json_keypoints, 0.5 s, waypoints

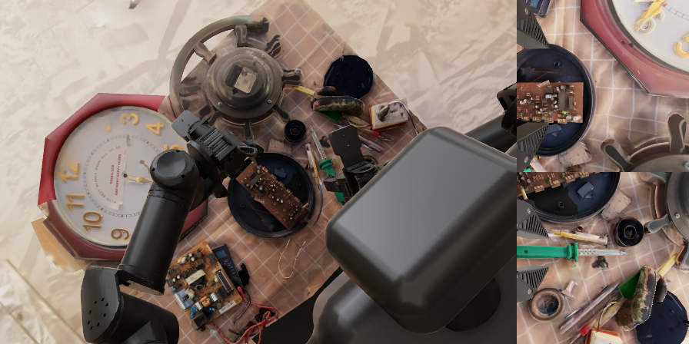R 146 -146 97, 24 -10 -96, -36 -93 0, 35. L 301 21 103, -25 -1 -97, 4 -100 0, 89. Camera 156 106 1185, 12 -11 -99, -69 -72 0
{"right": {"points": [116.6, -134.2, 212.9, 155.6, -120.4, 97.0, 136.2, -171.3, 97.3]}, "left": {"points": [331.7, 22.0, 218.9, 303.4, -33.3, 102.8, 298.8, 75.3, 103.0]}}

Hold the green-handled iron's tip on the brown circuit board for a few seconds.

{"right": {"points": [116.2, -132.9, 213.4, 155.2, -117.7, 97.5, 135.7, -170.3, 97.6]}, "left": {"points": [330.7, 20.1, 220.1, 302.4, -36.2, 104.3, 297.6, 72.8, 103.9]}}
